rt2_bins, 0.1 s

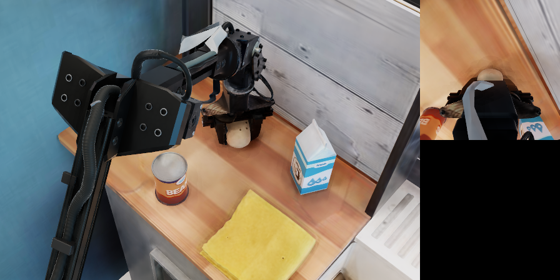R 402 134 16, 1 1 -100, 82 -57 0, 35. Camera 22 -177 600, 45 43 -78, 69 -72 0

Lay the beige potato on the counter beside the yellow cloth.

0 128 128 130 128 128 129 255
